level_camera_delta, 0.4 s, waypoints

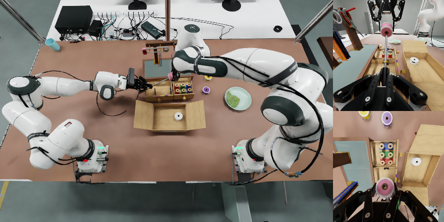R 32 795 555, -20 98 -3, 8 -1 -100, 58. L -127 898 542, 90 43 7, 7 0 -100, 17. Camera 1027, -1 93 37, 100 1 0

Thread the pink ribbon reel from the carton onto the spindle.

R486509499500500500460 L500500500500500500483
